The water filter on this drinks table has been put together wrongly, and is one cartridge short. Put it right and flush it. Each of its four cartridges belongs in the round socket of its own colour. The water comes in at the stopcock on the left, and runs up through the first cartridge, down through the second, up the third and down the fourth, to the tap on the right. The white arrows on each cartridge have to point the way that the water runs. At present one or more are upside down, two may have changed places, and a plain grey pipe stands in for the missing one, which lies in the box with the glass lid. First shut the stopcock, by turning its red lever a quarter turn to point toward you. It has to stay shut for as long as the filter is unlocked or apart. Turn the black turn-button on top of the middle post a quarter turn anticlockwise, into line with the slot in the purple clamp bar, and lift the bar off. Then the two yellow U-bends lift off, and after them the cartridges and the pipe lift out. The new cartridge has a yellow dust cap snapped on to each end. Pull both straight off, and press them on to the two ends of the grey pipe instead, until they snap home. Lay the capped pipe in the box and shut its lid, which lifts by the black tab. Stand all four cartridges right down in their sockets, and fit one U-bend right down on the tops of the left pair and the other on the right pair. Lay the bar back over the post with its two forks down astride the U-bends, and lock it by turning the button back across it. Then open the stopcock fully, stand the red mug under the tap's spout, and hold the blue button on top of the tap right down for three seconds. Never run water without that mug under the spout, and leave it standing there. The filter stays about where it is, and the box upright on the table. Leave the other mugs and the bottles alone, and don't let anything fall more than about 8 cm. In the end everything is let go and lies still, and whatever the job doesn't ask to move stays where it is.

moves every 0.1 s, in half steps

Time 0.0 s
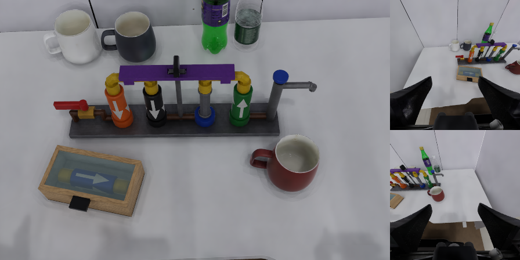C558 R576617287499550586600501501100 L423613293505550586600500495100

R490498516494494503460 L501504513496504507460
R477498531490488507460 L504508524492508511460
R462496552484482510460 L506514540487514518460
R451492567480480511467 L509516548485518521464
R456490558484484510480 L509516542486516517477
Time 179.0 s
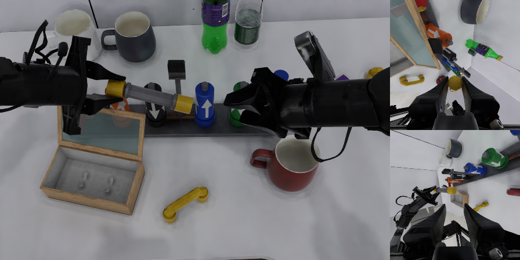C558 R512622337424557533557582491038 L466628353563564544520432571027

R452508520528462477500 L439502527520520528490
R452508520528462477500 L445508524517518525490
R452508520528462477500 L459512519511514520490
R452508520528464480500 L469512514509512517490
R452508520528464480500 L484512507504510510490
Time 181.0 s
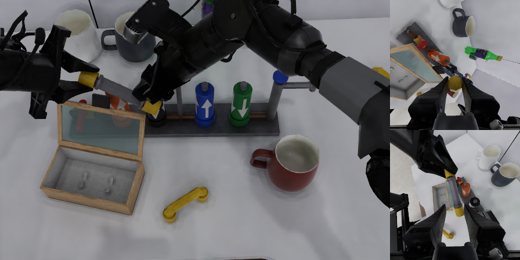C558 R478626351436576511537519591038 L455629358557569545539429559027

R475506509516482493500
R475506509514484494500
R476504507513486496500
R476504507513486496500
R477504506513486496500
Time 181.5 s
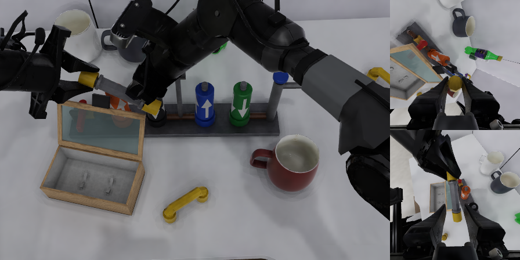C558 R474627352438578510529510595038 L455629358557569545539429559027

R480504503511488497500
R484504501507492499500
R489504503
R492504503
R492502503
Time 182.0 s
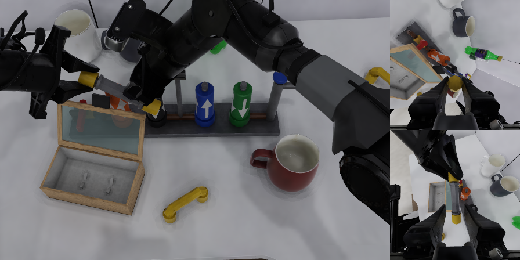C558 R473627352439578510525507597038 L455629358557569545539429559027

R492502503
R492502503
R493500501
R496500501
hold
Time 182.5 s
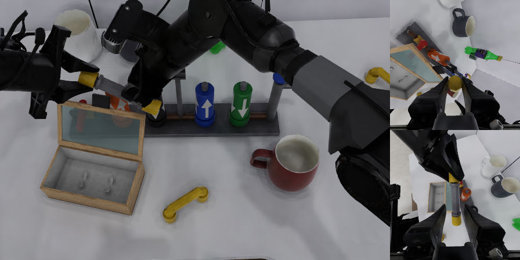C558 R473627352439578510524506597038 L455629358557569545539429559027

hold
hold
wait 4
R490510501
R482520504500500503500
R482518504
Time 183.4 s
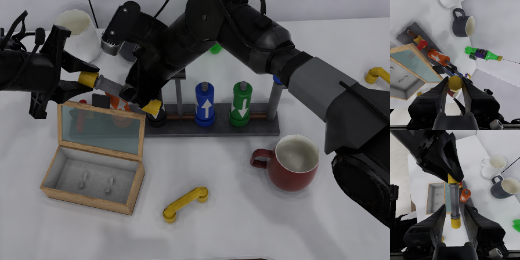C558 R471629353439578511524506597038 L455629358557569545539429559027

R482518504501498501500
R483516503
R482514501
R484510501
R484508501500498503500
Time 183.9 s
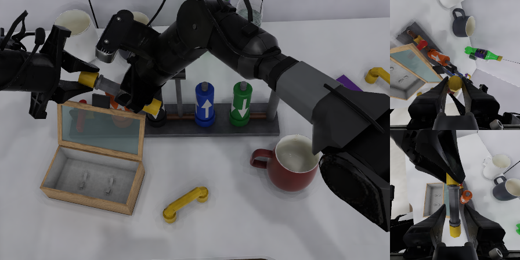C558 R468633354439578511523505597038 L455629358557569545539429559027

R486506503
R486508503
R484508501500498506500
R487506499
R490502499
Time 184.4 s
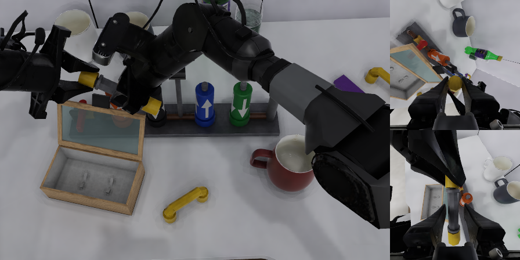C558 R466635355437577511522504598038 L455629358557569545539429559027

R494502497
R499502496
R499502496
R499502496497500500470
R500502497497502500470
